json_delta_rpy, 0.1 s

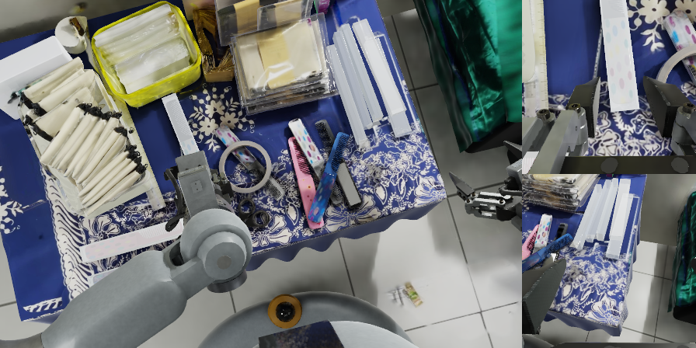R 290 -333 190, 76 23 -61, 27 -96 -2, 98. L 395 89 43, 53 3 -85, 6 -100 0, 39. Camera 157 37 1153, 19 -5 -98, -24 -97 0

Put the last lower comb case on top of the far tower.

{"left": {"position": {"x": 2.1, "y": 1.8, "z": -0.8}, "rotation": {"roll": 0.2, "pitch": -0.2, "yaw": 1.5}, "grip": 0.41}}
